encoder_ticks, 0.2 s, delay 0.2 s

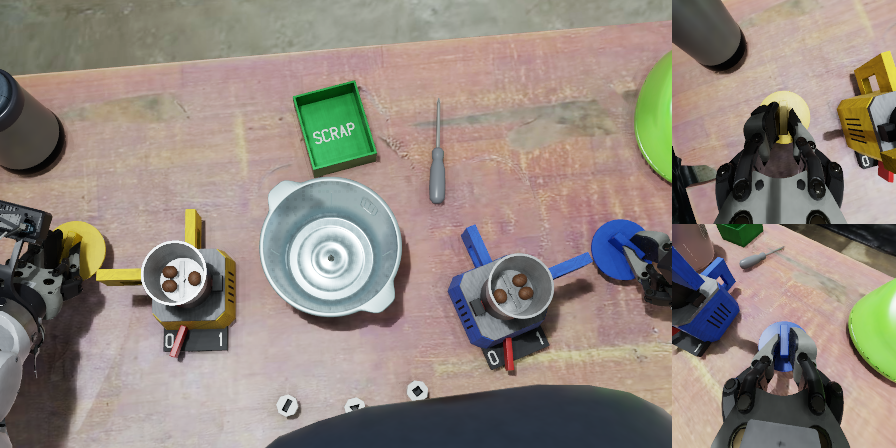R joints -103 -43 88 -75 -73 -40 -20, 353 -371 67, 69 57 -45, 64 -77 1, 11. L joints 95 -67 -96 -90 69 -25 -32, 417 353 68, 67 -22 -71, -32 -95 0, 12. Camera 194 27 1082, 22 -2 -98, -9 -100 0
870,1559,3055,1198,1218,1597,1820,11,3127,1289,951,1026,2833,1763,1682,12

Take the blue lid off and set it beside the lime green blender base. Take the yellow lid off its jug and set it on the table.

914,1552,3007,1258,1195,1604,1778,0,3116,1293,968,1080,2855,1746,1730,0
